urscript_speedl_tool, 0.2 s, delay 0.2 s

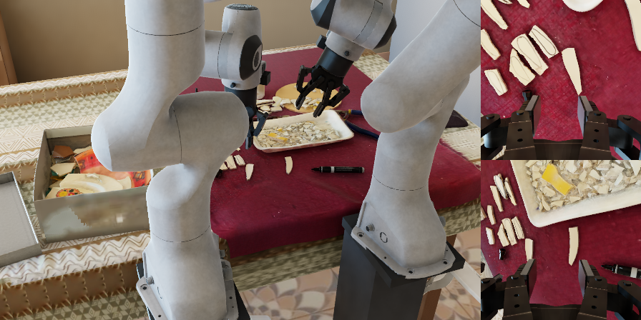R 169 649 1226, -43 90 -6, 90 43 -4, 40. L -3 702 1156, -2 100 1, 93 2 -37, 35. Camera 807, 0 55 84, 100 0 0

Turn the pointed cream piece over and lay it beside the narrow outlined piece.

speedl(in_tool([0.007, 0.001, -0.014, 0.26, -0.03, -0.05]), a=5) # right
rq_move(134) # right
speedl(in_tool([0.007, 0.025, 0.047, -0.01, -0.01, -0.19]), a=5) # left
rq_move(148) # left
